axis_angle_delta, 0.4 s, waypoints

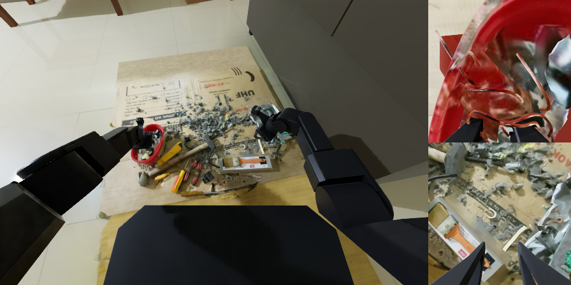R 617 -162 142, 27 32 -91, 76 -65 0, 42. L 609 365 49, 23 2 -97, 9 -100 0, 20. Base. Camera 220 26 745, 50 1 -86, 0 -100 -1

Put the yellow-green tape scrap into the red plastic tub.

right position: 0.0 0.0 0.0; rotation: -0.27 -0.93 0.27 0.1; gripper: 4.2
left position: 0.1 -0.4 -0.1; rotation: 0.36 -0.68 -0.64 0.5; gripper: 0.8
base: 0.0 0.0 0.1
